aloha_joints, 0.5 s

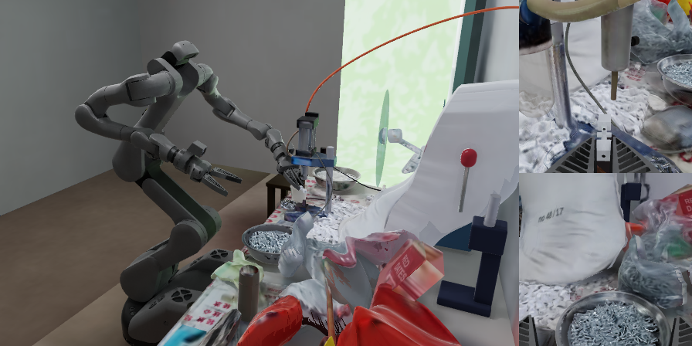R joints -128 4 7 -162 5 -17 6, 338 -257 238, 93 0 -37, 0 -100 -1, 119. L joints 70 55 9 -114 -36 11 -24, 496 117 121, 61 -68 -40, -75 -67 -1, 12. Camera 989 -1727 877, -33 88 -34, 94 35 0
[1.221, 0.953, 0.152, -1.986, -0.626, 0.184, -0.412, 0.10, -2.227, 0.066, 0.129, -2.835, 0.081, -0.294, 0.106, 0.99]

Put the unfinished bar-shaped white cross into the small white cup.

[1.251, 1.098, -0.160, -2.358, -1.104, 0.972, -0.003, 0.00, -2.227, 0.066, 0.129, -2.835, 0.081, -0.294, 0.106, 0.99]
